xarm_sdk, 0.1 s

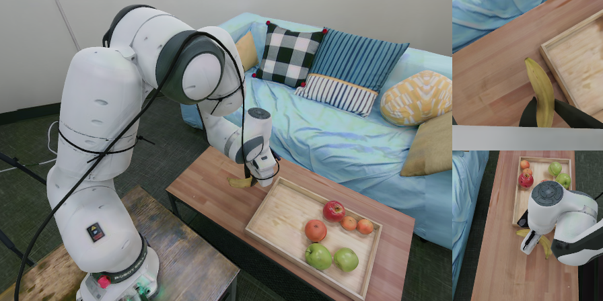R 488 -71 87, 0 0 -100, -42 -91 0, 31. Camera -19 -361 875, 53 44 -73, 63 -78 -1
arm.set_servo_cartesian([488.3, -71.0, 87.5, 179.9, 0.3, -25.0])
arm.set_gripper_position(335)

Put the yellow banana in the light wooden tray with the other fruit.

arm.set_servo_cartesian([487.6, -71.2, 87.5, 179.9, 0.3, -25.0])
arm.set_gripper_position(304)
